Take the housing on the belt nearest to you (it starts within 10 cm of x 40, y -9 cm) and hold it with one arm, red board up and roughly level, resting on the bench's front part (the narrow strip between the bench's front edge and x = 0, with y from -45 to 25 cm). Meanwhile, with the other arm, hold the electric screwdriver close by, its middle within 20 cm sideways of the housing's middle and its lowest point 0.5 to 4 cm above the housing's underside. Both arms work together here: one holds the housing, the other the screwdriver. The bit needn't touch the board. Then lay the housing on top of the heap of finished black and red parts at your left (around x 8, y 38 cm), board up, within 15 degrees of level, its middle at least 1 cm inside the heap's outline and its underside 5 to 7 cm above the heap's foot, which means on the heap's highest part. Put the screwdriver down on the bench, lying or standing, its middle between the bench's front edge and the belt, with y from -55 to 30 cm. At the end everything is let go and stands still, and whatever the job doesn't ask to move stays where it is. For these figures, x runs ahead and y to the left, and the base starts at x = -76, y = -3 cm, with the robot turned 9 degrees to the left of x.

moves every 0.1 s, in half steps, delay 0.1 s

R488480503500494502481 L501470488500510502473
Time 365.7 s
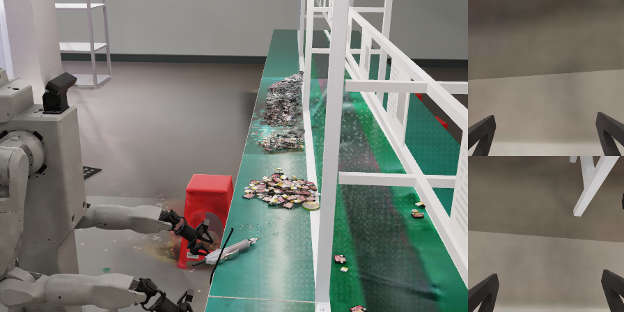C520 R472790633578562490496488401090e321758648 L478793775578563504492516402089e327758779 E500529

R476458501500490502481 L503438478498518502473
R464434502498486502491 L508400471498526500485
R458428503498484504500 L513380477498530498500
R462424508498482506500 L512376473498532500500
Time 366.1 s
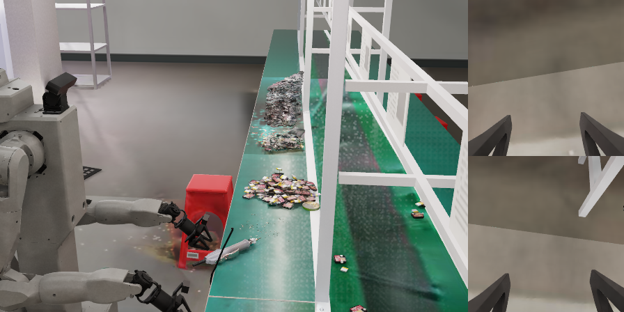C520 R467782636576564496504489401070e318757643 L477782768575566491477513404061e330756786 E500529

R467422514498482504500 L510378471500532500500
R475422524498482504500 L510380469500532500500
R478422529498482504500 L510382471500532500500
R489452515498490502500 L511422489502518498500
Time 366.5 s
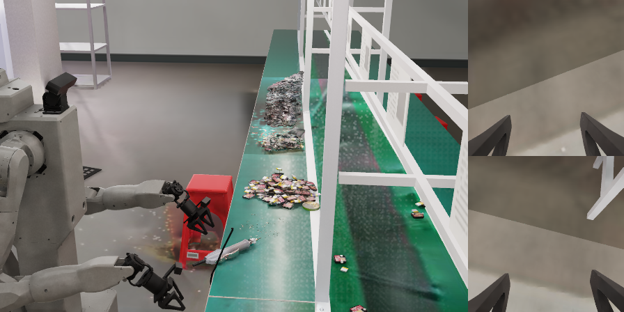C520 R461767641574567506517490402070e315755632 L478760760569567472455509411061e339751802 E500529

R489444515496488504500e535410287 L507412484500524502500e585390673
R486420525494482506500e558388272 L502390472500534504500e603362680
R487398541495476508500e582366266 L506358464500540504500e625336679
R483386555495472510500e605342263 L509326457498546504500e641316670
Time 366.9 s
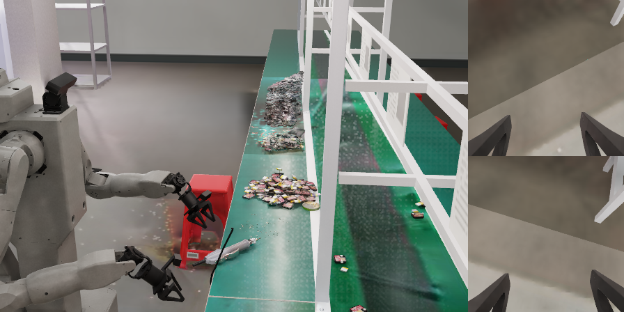C520 R460762645573568511522491403070e318748613 L478752755564567464445507417061e349741820 E500529

R483406543495476510500e595350294 L508352471500538502500e619334643
R481396545495476510500e604346311 L506342470500542504500e620328625
R479388549493474512500e615336322 L506330466500544504500e623324607
R482404535493478510500e599350350 L504360476500536504500e598348586
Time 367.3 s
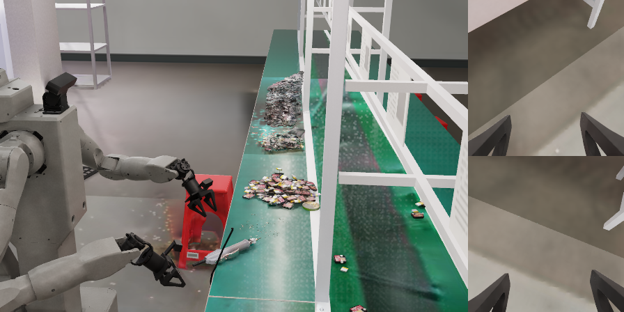C520 R459753653570570518532493405070e327737595 L480737750557568454433506426061e362726835 E500529

R484396539493478510500e602352371 L508344463498540504500e606346567
R488388539493476508500e607354389 L513328453496546504500e615344551
R492408529494482506500e587374412 L514352463496538504500e597362542
R494400536494480506500e590376426 L531344446496544504500e617362519
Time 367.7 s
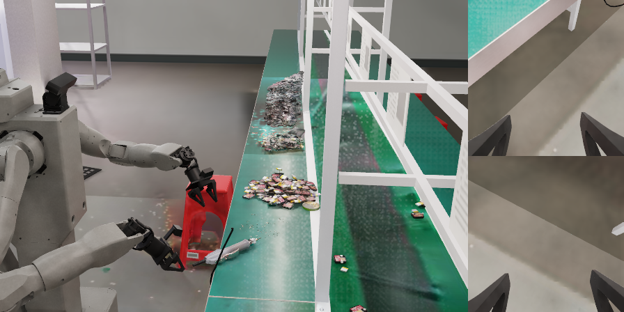C520 R457743660564573524542493409070e339723581 L479724744548569445423504437061e373713841 E500529

R495392546496478506500e596376438 L548338431496548504500e638360495
R498408532496484504500e581388447 L544360441496542504500e620372495
R500406534496484504500e579390455 L558368430496538502500e625380476
R500404538498482504500e580390459 L573376425498534502500e632386462
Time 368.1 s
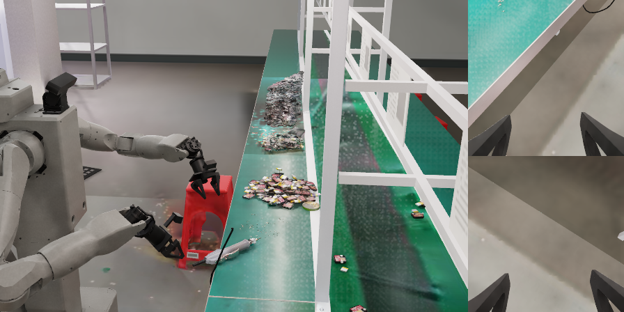C520 R456734666560575529549494413070e348711574 L482714738539569439415501447061e383703842 E500529

R502420526498486502500e566400464 L566392436500528500500e612396467
R502416530498486502500e564408472 L576398427500526500500e617400453
R503428522498490500500e553416475 L564412434500522500500e598410460
R506424528498488500500e553422483 L576428431500518498500e599416448
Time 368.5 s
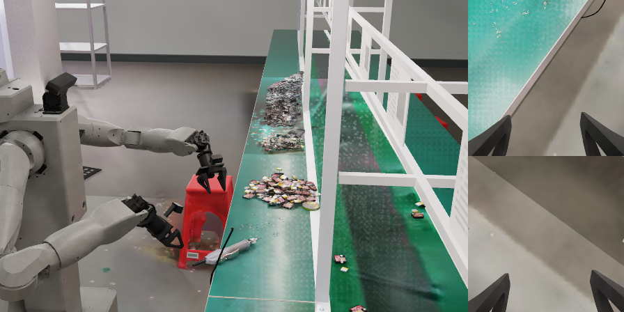C520 R455727671555577532555495417070e356702571 L488707733532570436411500455061e393695839 E500529

R506420532500486500500e557418484 L588440426502518498500e600424436
R506416538500486500500e559414488 L595450424502516498500e599432424
R506428528500488498500e549420489 L576460435500512496500e578442437
R504424532500488500500e550422493 L576470437502510496500e572450435
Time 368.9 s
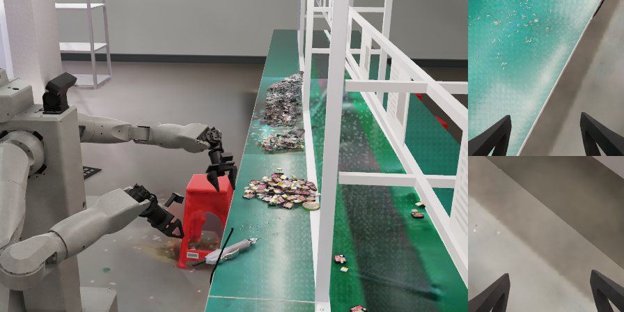C520 R455720675552578535560496420070e363692569 L497702724526571434408498461061e405686832 E500529

R504418538500486500500e554416495 L572480441500510496500e564460432
R505414542500484500500e556410499 L571486445500508496500
R506428534500488500500e546418497 L540490463
R504424538500486500500e548420501 L540498465500504498500
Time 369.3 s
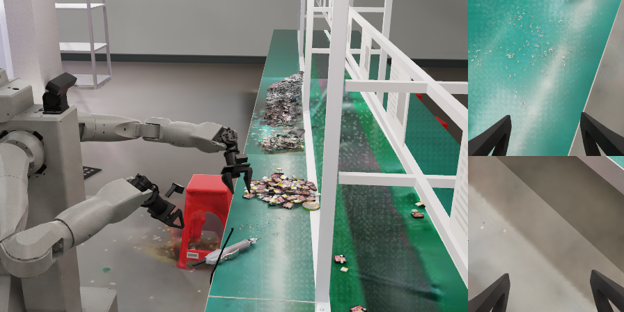C520 R454713679548579538565497424070e369683568 L511700715523571434406499467061e416679820 E500529

R504420540502484500500e550414505 L548504459500508498500
R505416544502484500500e551412507 L561506458502506498500
R508428536502488500500e543418507 L540494459
R508432532500488500500e539424508 L530490462498506498500
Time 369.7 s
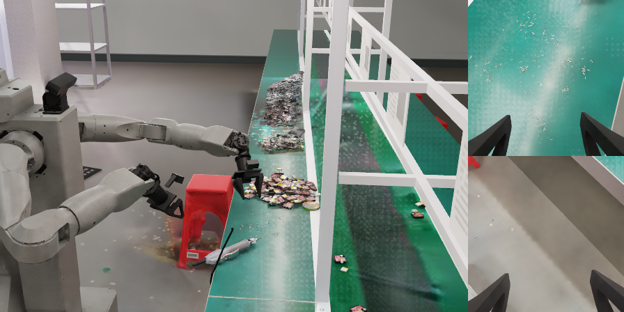C520 R453706684544580541570498428070e374674569 L520703709521572434405499469061e422677809 E500529

R508436530500490500500e533432508 L528496468498506498500e521476459
R508442526502492498500e527440508 L535502480e520478463
R507452520502494498500e520448507 L525494480500502498500
R509464513 L519488479
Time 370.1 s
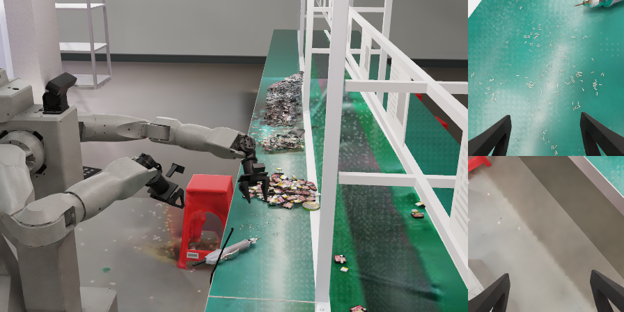C520 R453699689540581544574500433070e379664570 L525704705519573434404499472061e426674802 E500529

R510472507502498496500 L515490479500504498500
R506482508e506462502 L513498483
R504484508500498500500e506454502 L513500487
R508474507e508454503 L511498487498504500500
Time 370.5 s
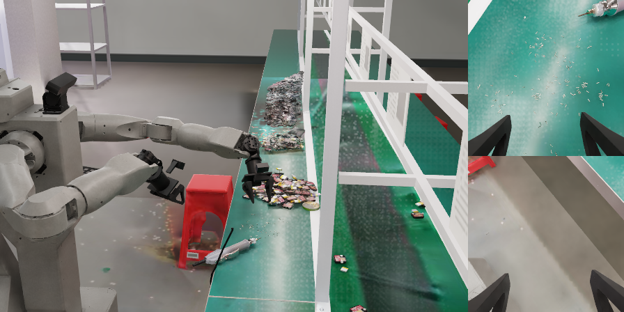C520 R452697690538581544575501434070e381659570 L528704702518573434404500473061e428672797 E500529

R511462511502498494500 L513498487
R508476507 L509496489
R504490502 L501496490
R504496500e500486500 L500496496
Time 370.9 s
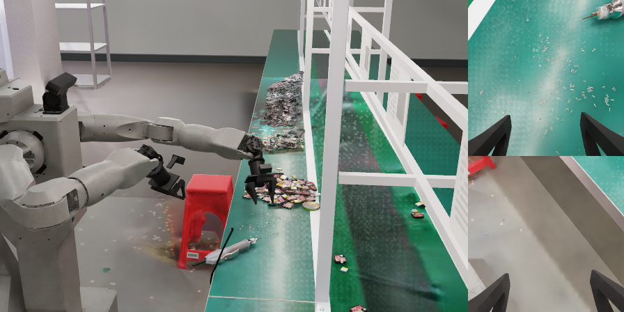C520 R453693692539581545576499435070e382653571 L530704700517572433403499474061e429672794 E500529

R504496500e500486500 L500496496
R506490502 L500496496
R508484503 L500496496
R504496502
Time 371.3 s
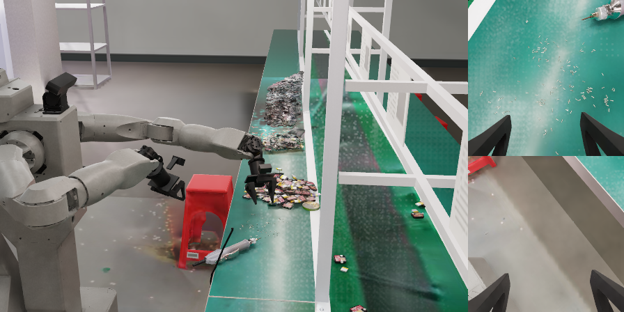C520 R453693691539581545576499435070e382652571 L530704700517572433403499474061e429672794 E500529

hold
hold
hold
hold
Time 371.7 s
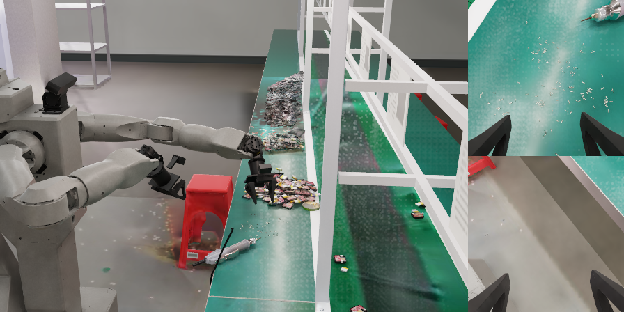C520 R454693692539580545576499435070e382652571 L530704700517572433403499475061e430672794 E500529

B505499498
B510499496
B514498494
B518498494
B519497493
B519497493
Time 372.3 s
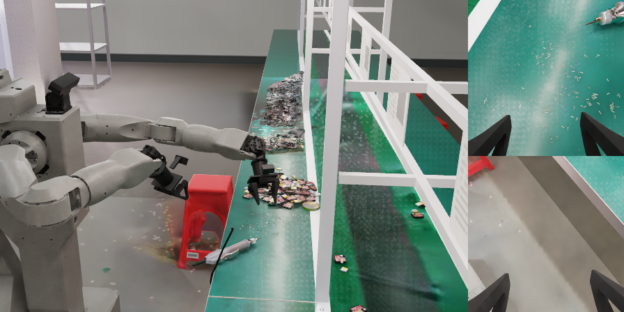C520 R457693690539580545576499434070e384652570 L533704698517572433403499475061e433672793 E500529

B519496493
B519496493
B519496493
B520496492
